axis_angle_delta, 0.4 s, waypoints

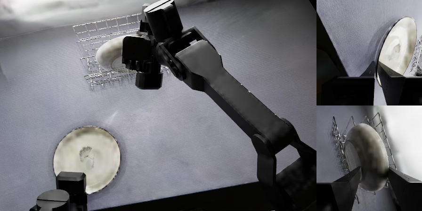R 534 -50 169, 66 34 -67, 75 -30 59, 43. L 236 175 24, 56 -17 -81, 77 -24 59, 3. Camera 150 -4 757, 34 -8 -94, -24 -97 0

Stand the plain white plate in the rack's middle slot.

right position: 0.0 0.0 -1.4; rotation: 0.05 -1.00 0.00 0.7; gripper: 0.0
left position: -0.1 0.0 0.0; gripper: 0.0
